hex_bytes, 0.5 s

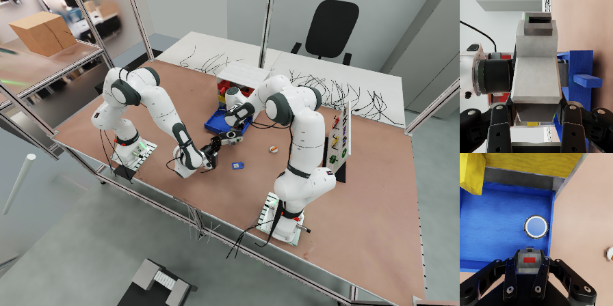R 40 995 940, 7 99 14, 91 -1 -40, 51. L -45 938 795, 66 3 75, -3 100 -2, 43. Camera 1069, 0 81 59, 100 0 0

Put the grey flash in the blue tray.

7E9805892800800800E02800800800800800800F74
